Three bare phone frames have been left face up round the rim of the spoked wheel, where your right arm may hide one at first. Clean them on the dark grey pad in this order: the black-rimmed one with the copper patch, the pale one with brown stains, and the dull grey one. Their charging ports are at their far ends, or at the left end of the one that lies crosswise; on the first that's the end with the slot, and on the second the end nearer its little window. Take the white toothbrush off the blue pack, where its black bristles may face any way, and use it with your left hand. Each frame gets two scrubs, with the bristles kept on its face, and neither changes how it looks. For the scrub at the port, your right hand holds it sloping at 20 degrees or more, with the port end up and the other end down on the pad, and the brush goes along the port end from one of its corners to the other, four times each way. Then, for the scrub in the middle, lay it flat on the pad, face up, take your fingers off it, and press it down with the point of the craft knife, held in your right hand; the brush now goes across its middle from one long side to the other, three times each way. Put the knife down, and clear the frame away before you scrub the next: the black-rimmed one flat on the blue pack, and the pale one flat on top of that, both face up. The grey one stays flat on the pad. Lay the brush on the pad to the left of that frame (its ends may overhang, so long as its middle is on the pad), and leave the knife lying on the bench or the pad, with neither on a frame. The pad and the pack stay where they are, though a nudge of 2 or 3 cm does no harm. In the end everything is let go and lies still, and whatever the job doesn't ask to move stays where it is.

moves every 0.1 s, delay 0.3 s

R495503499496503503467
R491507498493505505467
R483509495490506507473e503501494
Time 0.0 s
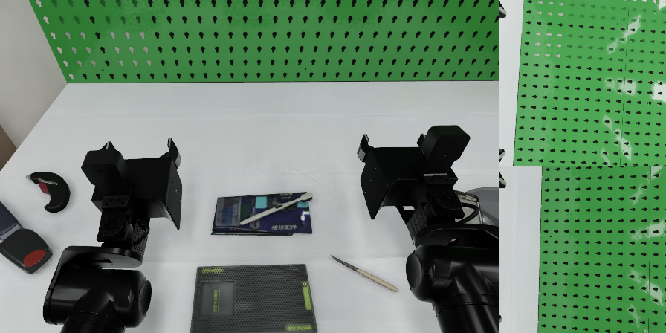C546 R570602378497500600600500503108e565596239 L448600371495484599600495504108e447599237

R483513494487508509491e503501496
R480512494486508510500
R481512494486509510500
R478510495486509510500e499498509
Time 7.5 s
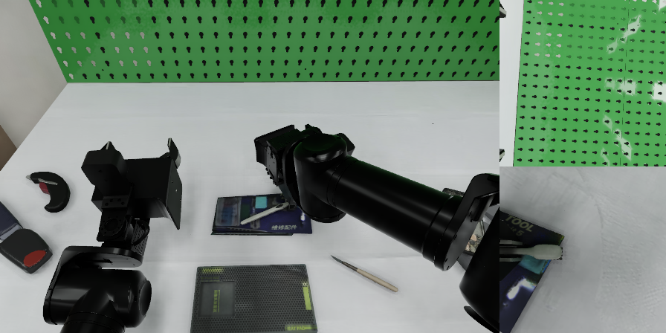C546 R525646365507598517543512410009e560566284 L448600371495484599600495504108e446599236

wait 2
R500486499 L508501493499503503500
R500473498501499501492 L515503486499507506500
R501465497505497503492 L521505479498509509500e472501481
R505465494508496505492 L523507477498510510500e465499481
R507472492507496504492 L523505479498510510500
R509478489509495505492 L525506477498510510460
R506479487511494507492e544502485 L527505474498511511460e471495484
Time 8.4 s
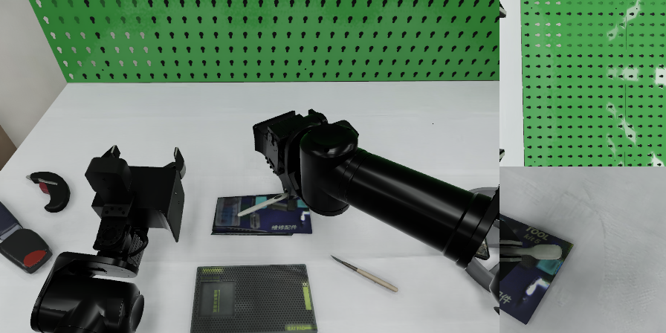C546 R523635364502598521545517413009e569566283 L454600366505486599600504496108e441599232

R507488488508495505492e534500489 L521505479498509508460e472494489
R509488488508495504492 L521506479498509508460
R505482487511494506492 L525506476498511510466
R504486489508495505492 L521505480498509508477
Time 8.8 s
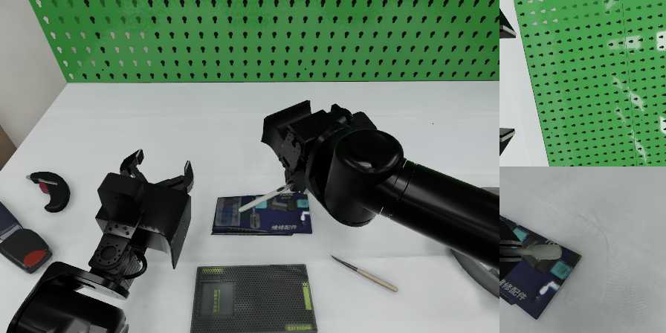C546 R523625360492594533550533420009e584568278 L463602357520490598597517482076e431598226

R506490490507496504492 L520504480498509508490
R503486489508495505492 L525505476498511510500
R503489490506496504492 L520504479498508508500
R505493493505497503492 L521505479498508508500
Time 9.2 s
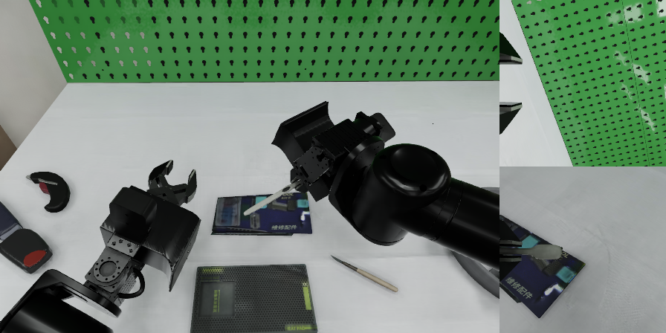C546 R524618356482588544553546429009e595569273 L471603350533496594591528470037e424596222

R503493494505497503492 L525505475498511510500
R502494494504497502492 L520504479498509508500
R502498497 L520504479498509508500
L523505478498510510500
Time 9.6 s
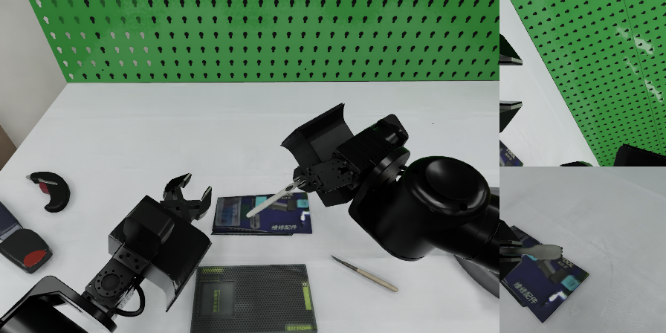C546 R524613353474582550553556436009e601569268 L480605342544503590582538458035e419594219

L520503480498509508500
L517502483499507506500
L514503485499506506500
L513503486499505505500
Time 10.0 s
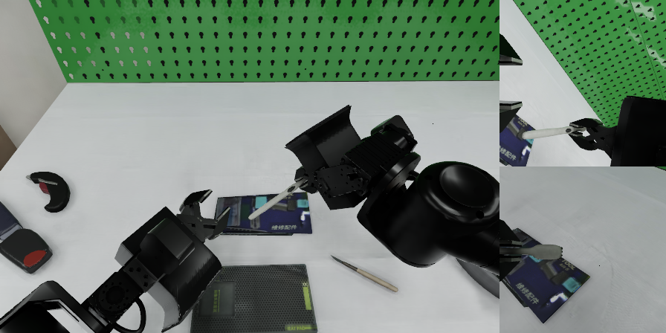C546 R525612352472581552554558439009e603569267 L488607334555512583571546447035e414592218

L510502489499504504500
L508502492499503502500
L506501494499503502500
L506501494499503503500
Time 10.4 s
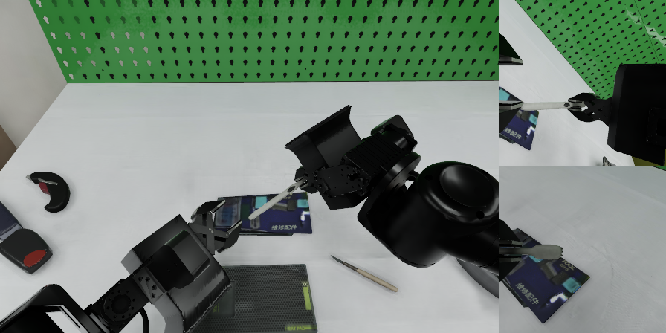C546 R525612352472581552554558439009e603569267 L493608329559517579563551441035e412590217

L506500494500503503500
L507500494500503502500
L506501495500503502500
L504500496
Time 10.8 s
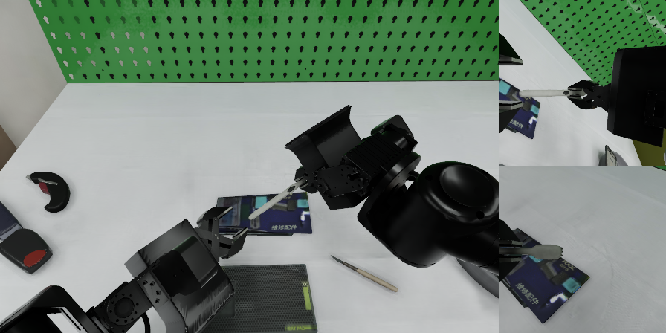C546 R525612352472581552554558439009e603569267 L495608326562520576559552438035e411590217

L502500498
hold
hold
hold
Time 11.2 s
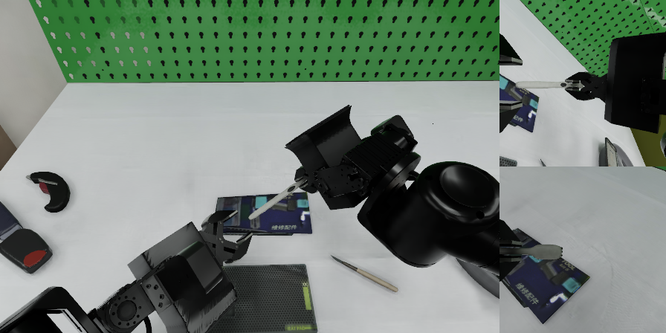C546 R525612352472581552554558439009e603569267 L497609325563522574556553437035e411590218

L508502508
L515503516
L513501513
L511500512
L511502512
L511502512
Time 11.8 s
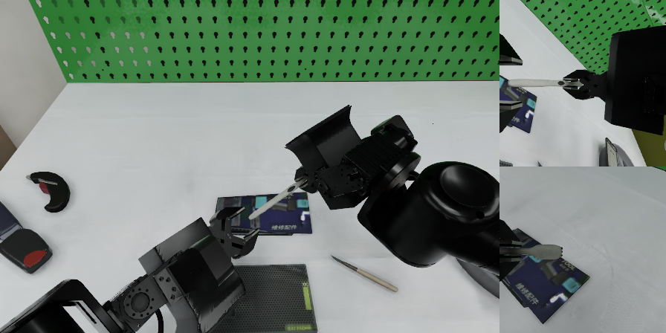C546 R525612352472581552554558439009e603569267 L500610328564522574556553436035e414591221

L510501510
L507501507
L506501506
L505502506
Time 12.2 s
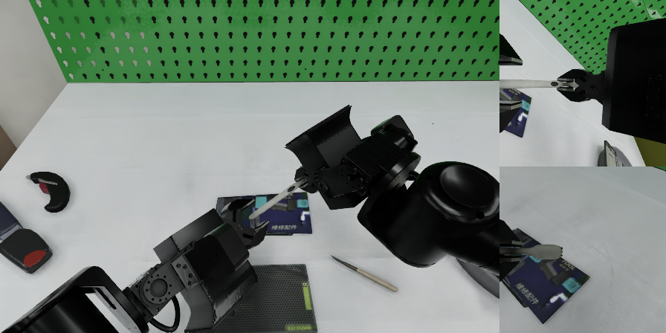C546 R525612352472581552554558439009e603569267 L504610332564522574556553437035e418593225

L506502506
L506501506
L505500505
L503500503500500500494
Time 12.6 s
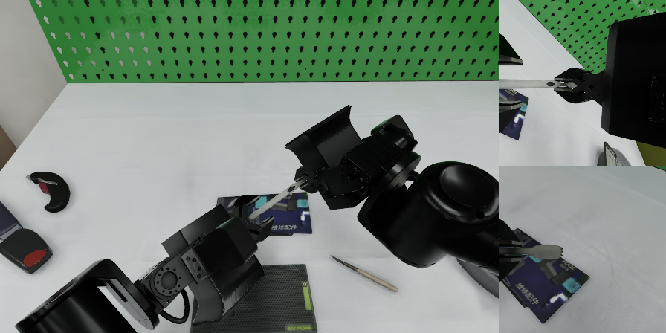C546 R525612352472581552554558439009e603569267 L506611334563522574556553437035e420594227

L501501501499500500494
L501501500499500500488
L500500500500500500488
L501499500500500500488
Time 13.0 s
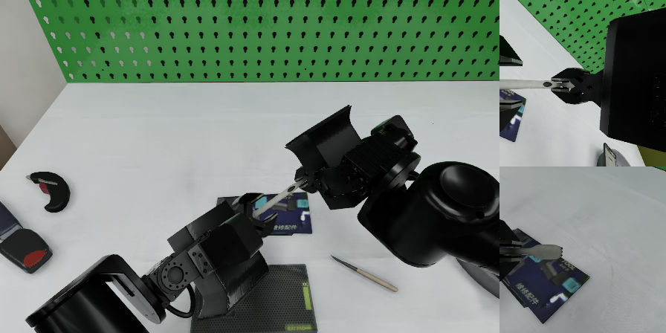C546 R525612352472581552554558439009e603569267 L508611336564522574556553437032e421594229

L500499500500500500488
L500499500500500500489
L500499500500500500491
L500500500500500500493
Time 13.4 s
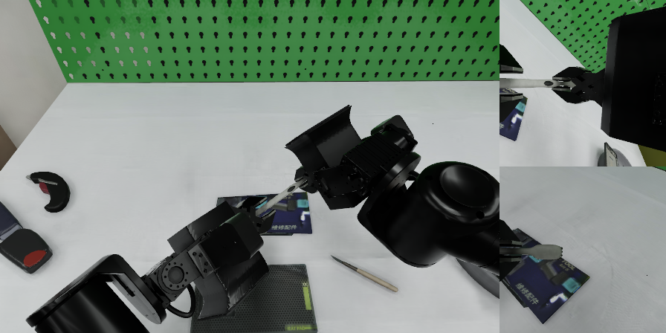C546 R525612352472581552554558439009e603569267 L508611336563522574556553436018e421595229

L500500500500500500494
L500500500500500500495
L500500500500500500495
L500500500500500500504
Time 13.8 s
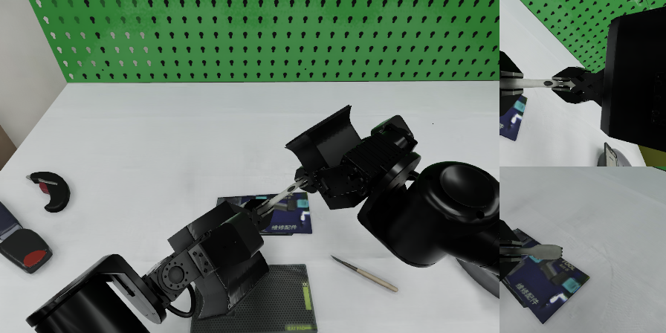C546 R525612352472581552554558439009e603569267 L508611335563522574556553436010e422595229

hold
hold
hold
R500501500500500500538
R500501500500500500538
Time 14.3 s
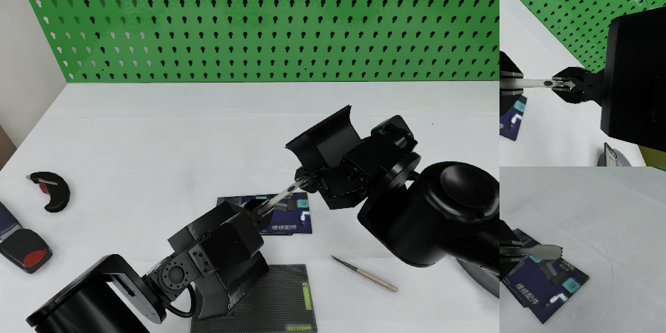C546 R525612352472581552554558439009e603569267 L508611335563522574556553436010e422595229

R500500500500500500531
R500500500500500500512
hold
hold
hold
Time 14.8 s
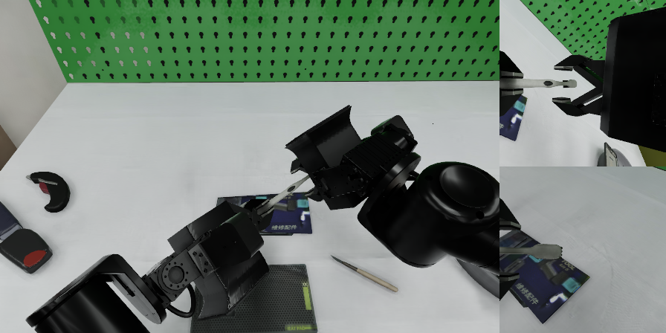C546 R525612352472581552554558439044e603569267 L508611335563522574556553436010e422595229

hold
R502493496
R505487491
R507480488
R509478486
R519480486499499498500 L490498498497503501500
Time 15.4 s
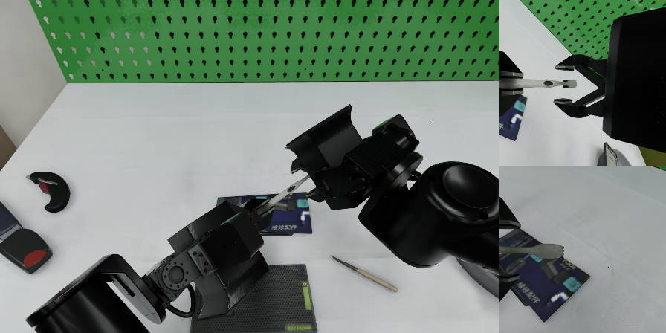C546 R525611350472581552554558439045e604568266 L508611335563522574556553436010e421594229

R530484487499498495500 L481497496494507502500
R527490492500499495500 L479497500496505502500
R528500498500498495540 L477497499496505503500
R532508501499496493540 L474495496493508503500
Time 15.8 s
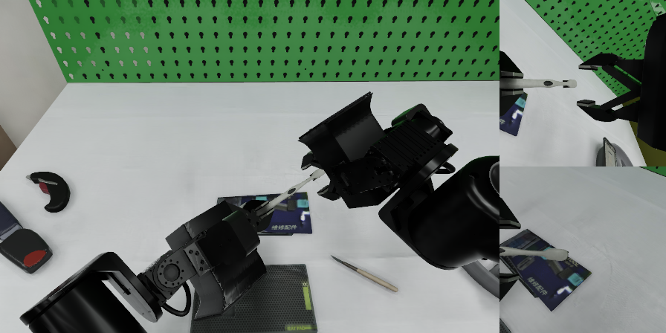C546 R530603345472582551556557439045e610565264 L507611334566525571553551432010e419594229

R540511504498496492540 L468494497492509504500
R527505504499498495522e510494492 L478495501496505502500
R527505504500498495510e508495492 L479495500496505502500
R529511502499496493500 L476497496493508503500
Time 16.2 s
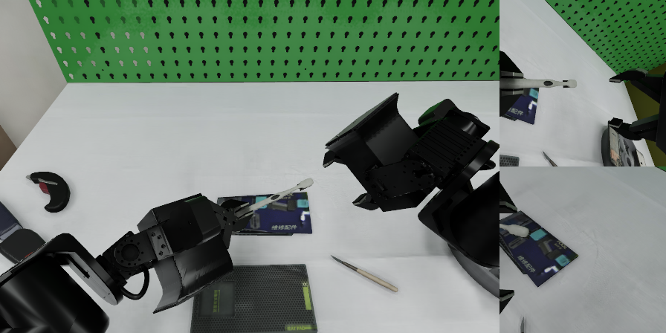C546 R541604343477584549563551442080e617560260 L498610332573533560543545422010e411589230

R538516502498497491500 L467495498493508504500
R526508502499499495500 L478496501496504502500
R525506502499498495500 L478497500496505503500
R530508502499496493500 L475496496493509503500
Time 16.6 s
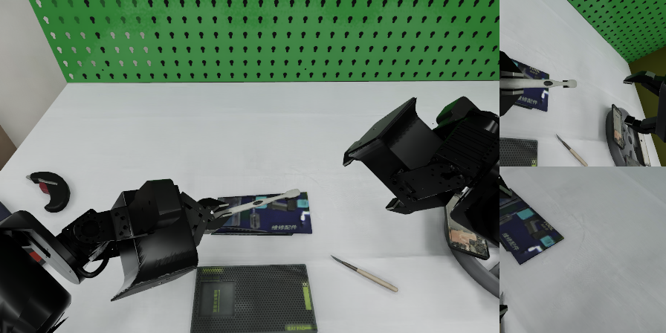C546 R552608345482586547570545445096e621557257 L489608330577541549533539414010e404584231

R538511504499496492500 L466494499493509504500
R525506504499498495500 L477496502496504502500
R526506504499498494500 L478497501495504502500
R529508503499496493500 L475496496493508503500
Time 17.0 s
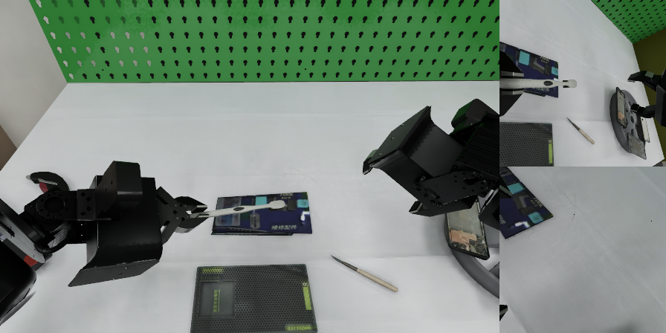C546 R563612345487589545576538448096e624553255 L480607328581547536522532408010e398578233

R538510504499496492500 L467494499493509504500
R525505503500498495500 L479496501496505502500
R525505503500498495500 L479496501495504502500
R529509503499496493500 L475496496493508502500
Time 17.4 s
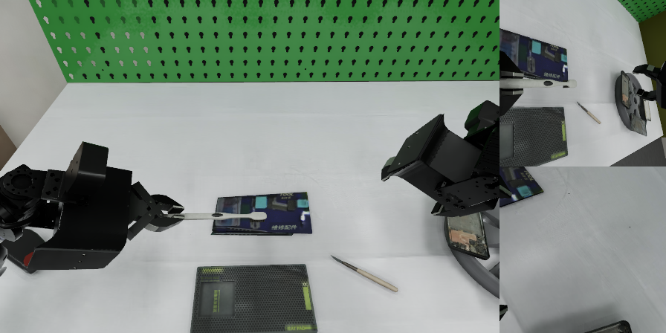C546 R574616346493590543582530451096e626550254 L471605326582552522511524404010e394574236

R539511504499496491500 L467495498492509504500
R524505504500498495500 L479497501495504502500
R523505503499498495500 L482496501496504502500
R528508503499496493500 L480497497494507502500
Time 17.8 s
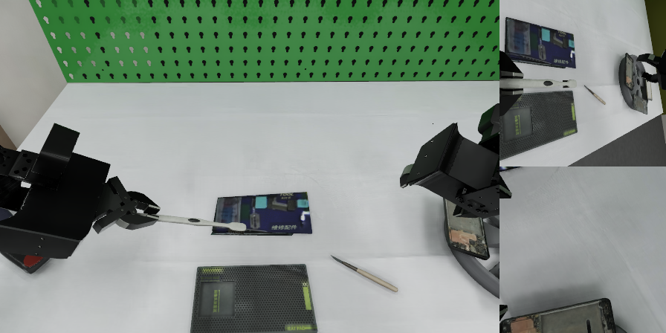C546 R585619347499591541587522455096e628548253 L462604325582556508500515401010e392570239

R536510504499496492500e500501500 L474495499494507503500
R523505504500498495500e499502499 L484497501497503501500
R519506502499499496500 L488497501498502501500
R517509500498497496500 L489499498497503501500
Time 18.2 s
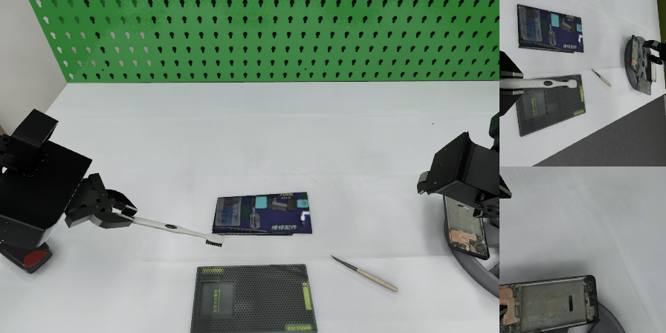C546 R596623348505591540590513459096e628546253 L454603323581559496490507401010e391567242

R521507502499497496500 L488498500497503501500
R516503504500498497500 L490499500497502501500
R511502503500499497500 L494499501
R508502502 L498499500
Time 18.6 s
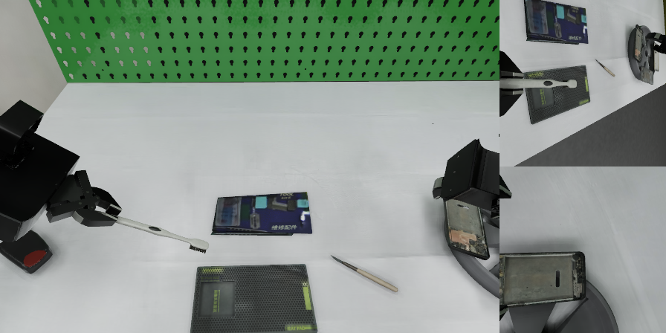C546 R605626348509592539592507462096e628547253 L449602323579560489485502401010e391566244

R506502502500498498500
R507502501
R506501502
R506501502500499499500 Le497494503
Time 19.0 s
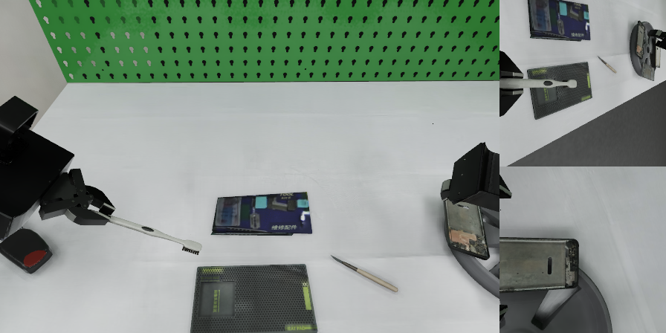C546 R610627349512591539593503464096e628546253 L447601323579560487484501401010e391565245

R507501502500499498500 Le496493503
R505501502
R501500501
R500500501
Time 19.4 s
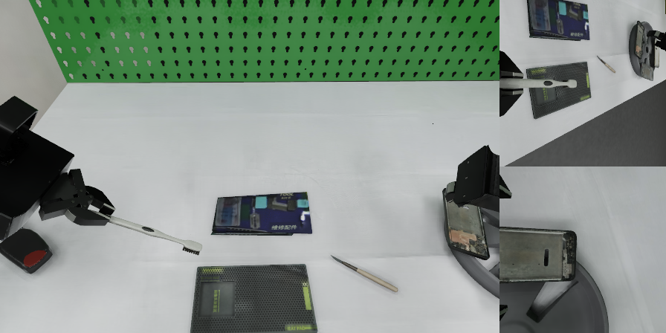C546 R613628349513591539594501465096e628546254 L447601322579560487484500401010e391564245

hold
hold
hold
hold
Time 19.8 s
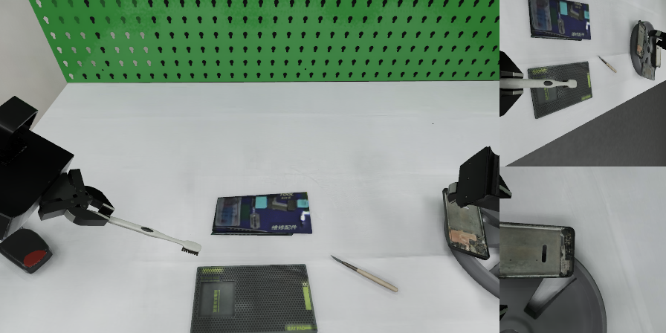C546 R614628349514591539594501465096e628546254 L447601322579560487484500401010e390564246

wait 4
R501509503500500499491
R502517506499500498491
R499514504499500499493
R497511505
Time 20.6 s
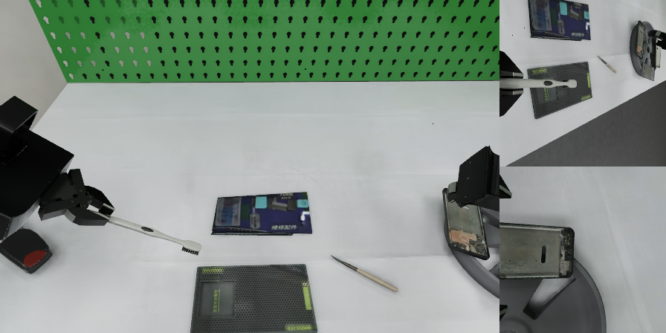C546 R614629350514591539594500466095e628546254 L447601322579560487484500401010e390563246

R500511506
R502512505
R500509504
R500507504500500499500
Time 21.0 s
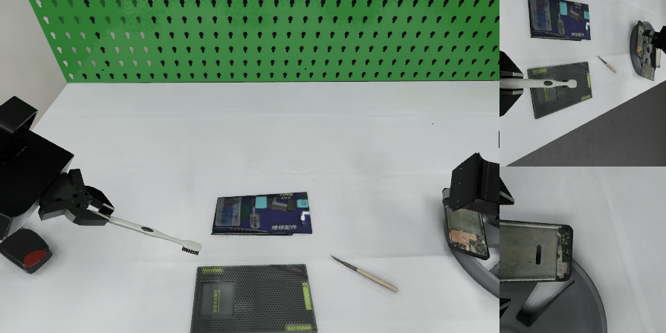C546 R615634352515591539594499466087e625549257 L447601322579560487484500401010e390563246

R500507503
R499507503
R500506503
R500505503
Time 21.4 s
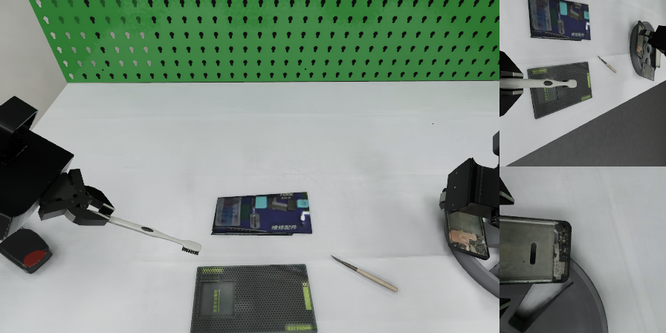C546 R615638353516591538594498466087e623551259 L447601322579560487484500401010e390563246

R500504503
R500502502500500500460
R500500501500500500460
R500499500500500500460
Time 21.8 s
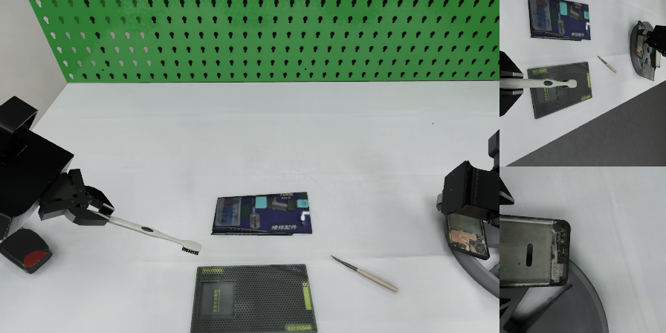C546 R615640354516591538594498466087e622552260 L447601322579560487484500401010e390563246

R500500500500500500460
R500500500500500500460
R500500500500500500460
hold
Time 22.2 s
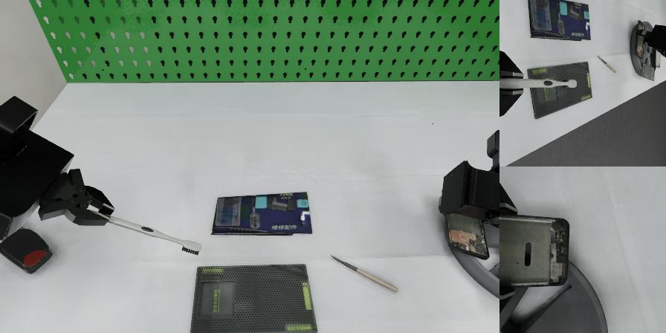C546 R615641354516591538594498466071e622552260 L447601322579560487484500401010e390563246

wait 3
R494487498501498500490
R487474496502495501490
R478475493504490502490
R475482490504487502490
R479491489503489502490
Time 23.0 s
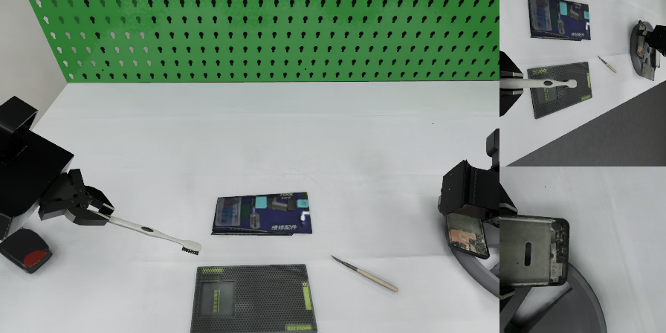C546 R613638354515591539595498468071e623551259 L447601322579560487484500401010e390563246

R478496488503489502490
R473499486504487503490
R476501488503489502490
R477501488503489502490
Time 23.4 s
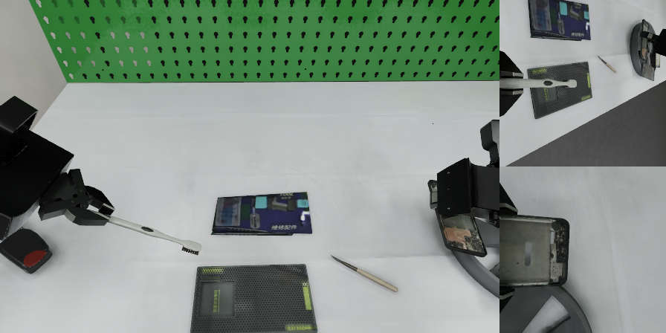C546 R603631351504589546599503484072e627547255 L447601322579560487484500401010e390563246

R471500488504486503490 Le498495503
R476500489503489502490 Le498494503
R477501488503489502490
R471499488504487503490
